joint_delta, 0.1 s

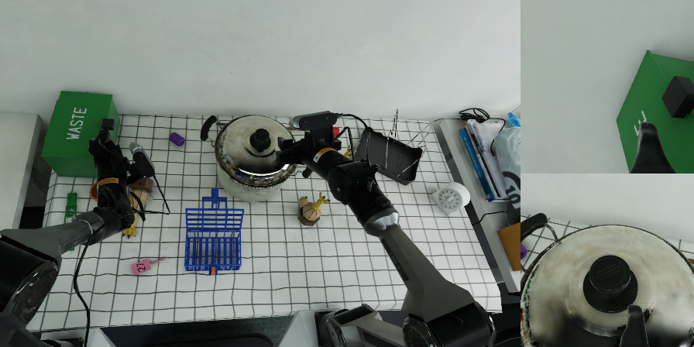R joints 15 77 -58 1 23 0, 390 -205 254, 76 18 -62, 22 -98 -2, 60. L joints -26 104 -42 -47 -53 100, 446 214 159, 96 17 -23, -19 -25 -95, 45. Camera -1 12 864, 44 -19 -88, -10 -98 16

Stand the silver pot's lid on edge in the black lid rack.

R530515483485517510501 L483537476471468535499
